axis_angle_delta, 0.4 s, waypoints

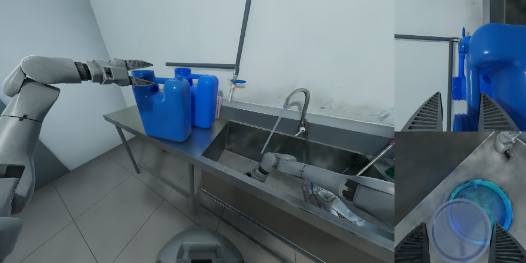R 446 -292 36, -6 30 -95, 98 19 0, 117. L 668 255 742, 77 -63 -10, -10 4 -99, 71. Base. Camera 47 24 806, 84 -1 -55, 0 -100 1

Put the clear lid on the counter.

right position: 0.1 0.2 0.0; rotation: 0.57 -0.73 -0.37 0.4; gripper: 10.7
left position: 0.0 0.0 0.0; rotation: 0.92 0.38 0.05 0.4; gripper: 7.2
base: 0.0 0.0 0.0
